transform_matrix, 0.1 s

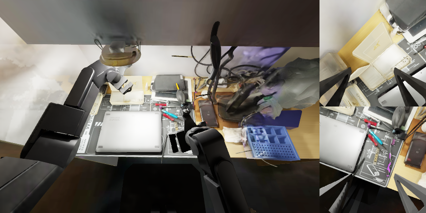R 360 -71 130, 40 15 -90, 33 -94 -1, 99. L 639 217 104, 37 -13 -92, -66 -73 -16, 99. Base. Camera 219 26 594, 50 0 -87, 0 -100 1
right matrix: 0.853 0.333 0.401 0.360 0.296 -0.943 0.152 -0.071 0.429 -0.010 -0.903 0.130; gripper: 0.099
left matrix: 0.652 -0.660 0.374 0.639 -0.666 -0.734 -0.133 0.217 0.362 -0.162 -0.918 0.104; gripper: 0.099
base: 0.000 0.000 0.000

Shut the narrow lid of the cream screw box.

right matrix: 0.854 0.332 0.401 0.360 0.296 -0.943 0.151 -0.071 0.428 -0.010 -0.904 0.129
left matrix: 0.667 -0.619 0.415 0.615 -0.620 -0.770 -0.152 0.217 0.413 -0.156 -0.897 0.097
base: 0.000 0.000 0.001
